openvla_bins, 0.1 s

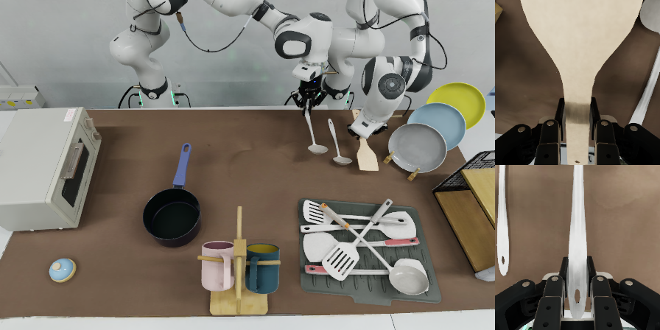R 226 -204 1120, 1 73 68, -99 9 -8, 20. L 430 -110 1095, 14 29 95, -99 6 13, 26. Camera 883, 2 -58 -82

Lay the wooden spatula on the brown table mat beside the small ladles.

129 134 138 129 128 128 1 128 130 132 128 128 128 0
